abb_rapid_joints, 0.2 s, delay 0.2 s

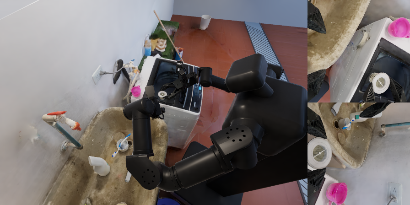R joints 1 -31 9 -122 -20 33 33, 474 -78 219, 57 75 -34, 80 -60 0, 62. L joints -62 47 -52 -109 117 79 42, 426 93 233, 25 -37 -89, -71 -70 9, 74. Camera 145 520 1018, 33 -51 -79, -83 -55 0
T_ROB_R: MoveAbsJ [1.4,-30.8,9.3,-121.9,-19.9,33.2,33.4], vmax, fine, tool0;
T_ROB_R: g_MoveTo 62.2;
T_ROB_L: MoveAbsJ [-61.9,47.0,-51.6,-108.7,116.8,79.3,42.4], vmax, fine, tool0;
T_ROB_L: g_MoveTo 74.5;

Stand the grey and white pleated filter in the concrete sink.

T_ROB_R: MoveAbsJ [1.2,-30.7,9.3,-122.0,-19.8,33.1,33.3], vmax, fine, tool0;
T_ROB_R: g_MoveTo 21.1;
T_ROB_L: MoveAbsJ [-87.1,18.7,-81.2,-84.6,152.4,55.8,76.8], vmax, fine, tool0;
T_ROB_L: g_MoveTo 83.0;
